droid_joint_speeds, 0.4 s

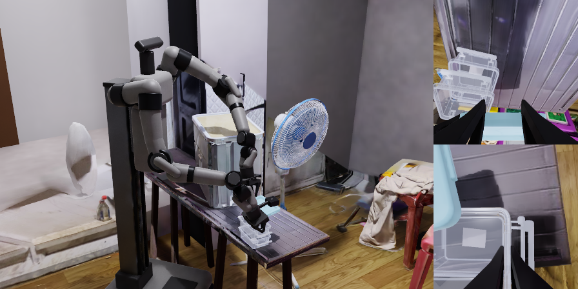R joints -10 12 -17 -82 -24 45 -49, 524 -112 85, 26 37 -89, 74 -67 -7, 6. L joints -60 17 -92 -70 -81 -31 -23, 438 30 144, 24 -14 -96, 45 89 -2, 35. Camera 890 -1583 993, -33 88 -34, 94 35 0

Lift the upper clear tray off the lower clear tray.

[-0.11, 0.07, 0.11, 0.12, 0.02, -0.11, -0.13, 1.00, -0.02, 0.04, -0.01, -0.05, 0.01, 0.00, 0.00, 0.67]
